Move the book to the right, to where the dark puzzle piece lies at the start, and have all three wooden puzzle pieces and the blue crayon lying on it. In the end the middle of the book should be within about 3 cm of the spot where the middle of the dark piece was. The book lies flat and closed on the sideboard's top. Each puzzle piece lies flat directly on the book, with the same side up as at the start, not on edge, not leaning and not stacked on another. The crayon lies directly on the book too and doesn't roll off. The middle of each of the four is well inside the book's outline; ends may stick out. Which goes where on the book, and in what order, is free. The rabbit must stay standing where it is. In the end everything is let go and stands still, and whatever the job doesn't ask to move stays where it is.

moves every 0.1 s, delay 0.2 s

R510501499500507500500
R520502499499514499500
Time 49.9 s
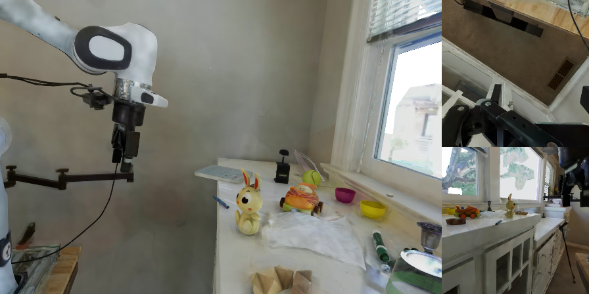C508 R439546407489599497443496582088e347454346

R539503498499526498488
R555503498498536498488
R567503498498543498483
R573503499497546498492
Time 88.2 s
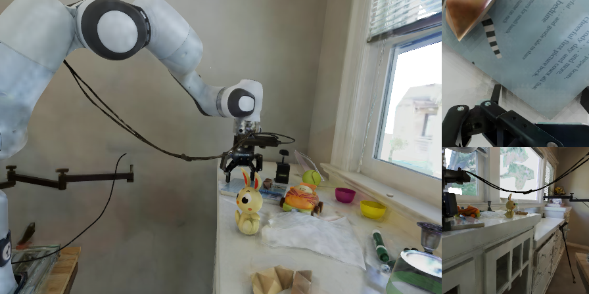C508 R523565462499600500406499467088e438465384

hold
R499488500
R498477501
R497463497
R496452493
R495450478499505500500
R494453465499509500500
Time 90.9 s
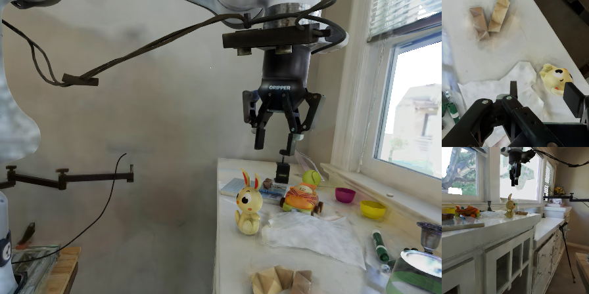C508 R524519350499600501426499567054e406445362

R497561444499523499494
R497564455499520499500
R497558471499513499500
R497551483499508499500
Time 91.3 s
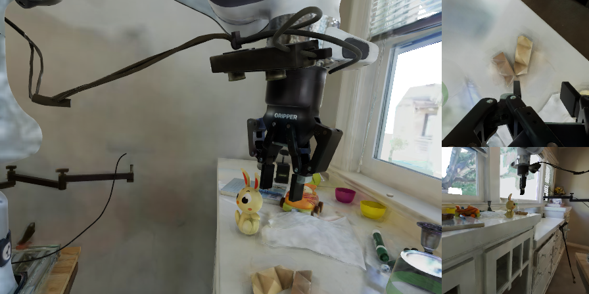C508 R523534331499600501443499582048e409446359

R497533492499505498500
R496518496499503498500
R496507497499503498500
R495503497499503498500
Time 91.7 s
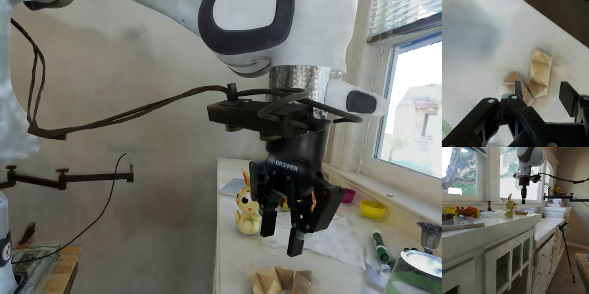C508 R524546327498600501447498585048e412447357

R495503497499503498500
R495503497499502498500
R494502497
R494501498
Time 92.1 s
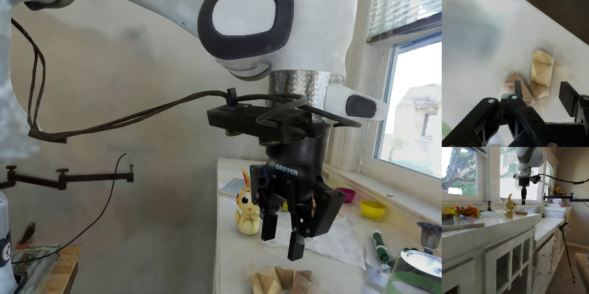C508 R524547327499600501448499586048e412447357

R495500500
R497499501
hold
hold
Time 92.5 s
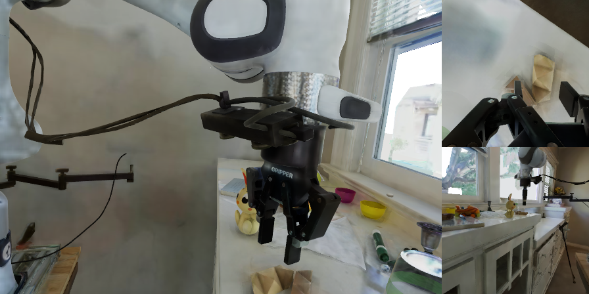C508 R523547327500600501449500586048e411447357

hold
R502501499
R502501498
R502501499
R502501499
R502501499
R502501499
R502501499
R502501499
R502501499
R502500499
hold
R501499499
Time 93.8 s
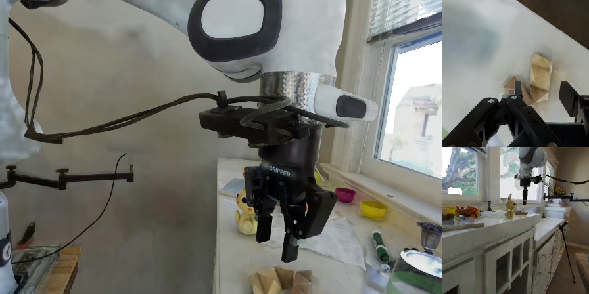C508 R522547327500600501449500586048e411447357

R501499499
hold
R499507504
R496515509500498500500
R496524510
R494531509
R493531506
R493529504
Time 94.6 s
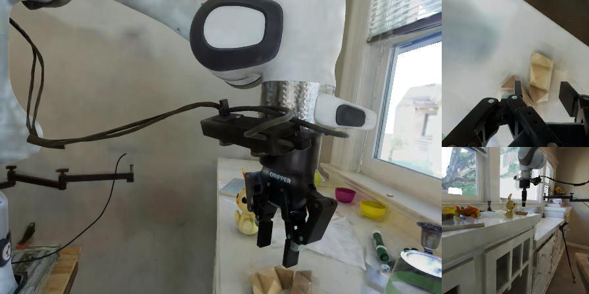C508 R523551329500600500448500585048e412447357

R493523503
R494519503
R494515503
R494512503
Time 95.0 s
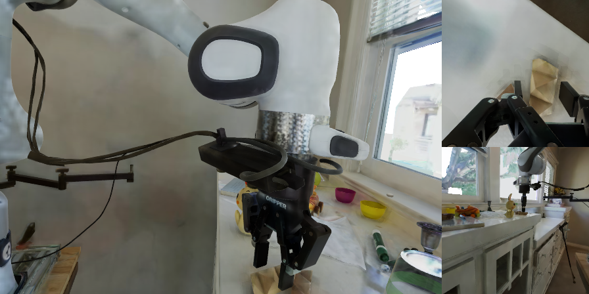C508 R523559329500600501448500585048e414448356

R494510503
R494509503
R494507503
R494505503
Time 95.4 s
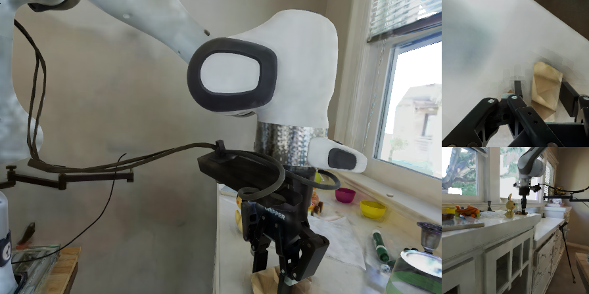C508 R523562329500600501448500585048e415449356

R494504503499500500460
R494503503499500500460
R494502503499500500460
R495500501500500500465
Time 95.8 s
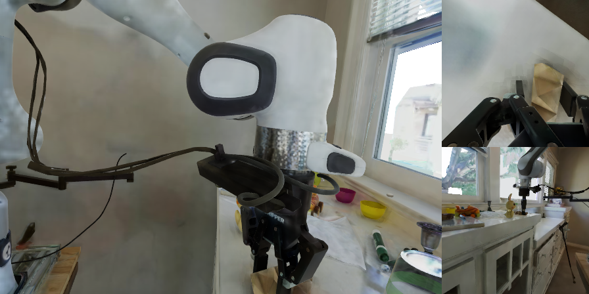C508 R523563329500600500447500585035e416449356

R494500501500501500475
R495500501500501500476
R496500501500501500476
R497500501501500501476
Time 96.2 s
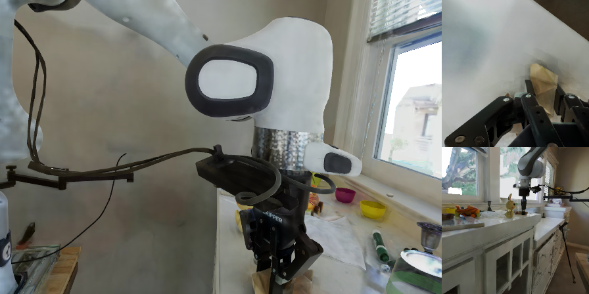C508 R522563329500600500447501585024e415449356

hold
hold
hold
hold
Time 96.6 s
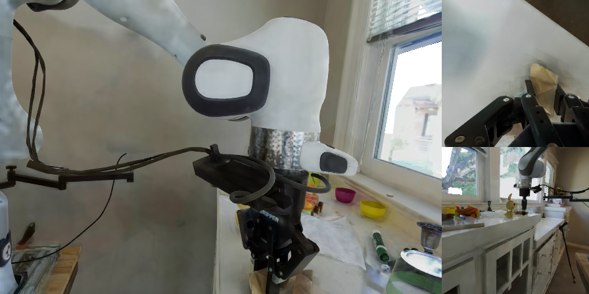C508 R521563330500600500448501585024e414448357

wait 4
R500489500
R500478500
R502456500
R504436501
R505424510500498498490
R505421518500496498490
